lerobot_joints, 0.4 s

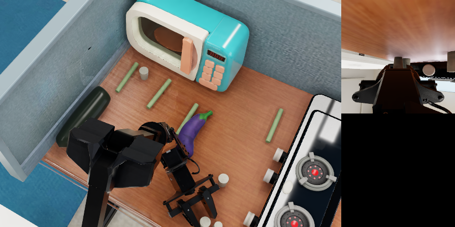R joints 9 33 26 -47 83 -25, 235 -78 30, -41 -78 -47, 89 -46 -2, 29. Camera -11 -160 857, 42 25 -87, 51 -86 0
{"j1.pos": 8.8, "j2.pos": 32.7, "j3.pos": 26.0, "j4.pos": -46.9, "j5.pos": 82.9, "j6.pos": -24.8, "grip.pos": 51}

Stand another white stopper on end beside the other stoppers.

{"j1.pos": 12.4, "j2.pos": 28.6, "j3.pos": 19.9, "j4.pos": -39.8, "j5.pos": 85.9, "j6.pos": -28.4, "grip.pos": 69}
